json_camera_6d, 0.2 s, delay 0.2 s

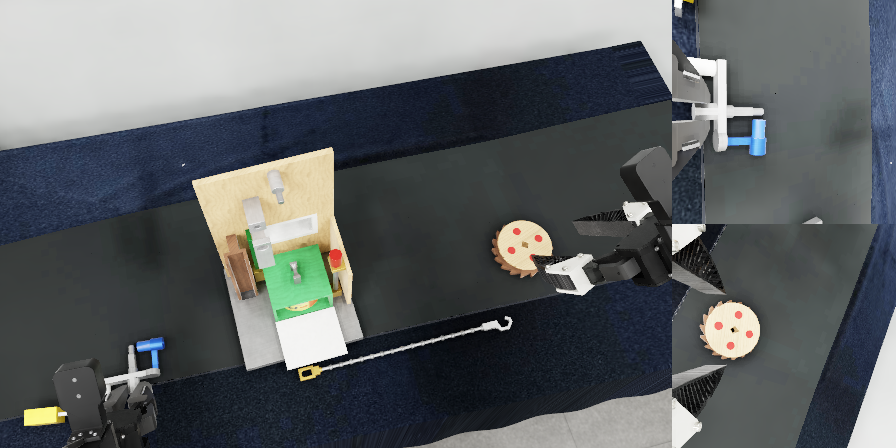R 325 31 1012, -32 1 95, 79 -55 27, 83. L -294 240 984, -10 -23 97, 98 -18 5, 16. Camera 1007, 0 -44 -90
{"right": {"position": [0.325, 0.031, 1.012], "rotation": [-0.525, -0.833, -0.175, 0.787, -0.554, 0.273], "gripper": 0.083}, "left": {"position": [-0.294, 0.240, 0.984], "rotation": [-0.165, -0.956, -0.244, 0.982, -0.183, 0.053], "gripper": 0.016}}

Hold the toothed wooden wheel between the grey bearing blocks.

{"right": {"position": [0.324, 0.031, 1.019], "rotation": [-0.525, -0.833, -0.175, 0.787, -0.553, 0.273], "gripper": 0.084}, "left": {"position": [-0.293, 0.232, 0.966], "rotation": [-0.165, -0.956, -0.243, 0.982, -0.183, 0.054], "gripper": 0.000}}
